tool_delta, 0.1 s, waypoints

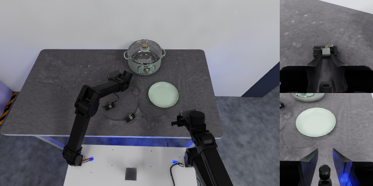R 231 801 342, -11 64 76, 99 0 14, 31. L -185 889 657, -46 54 70, 84 0 54, 16. Camera 926, 0 86 52, 100 1 0

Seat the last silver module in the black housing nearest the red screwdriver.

R500500500501500500501 L492500507499500501485
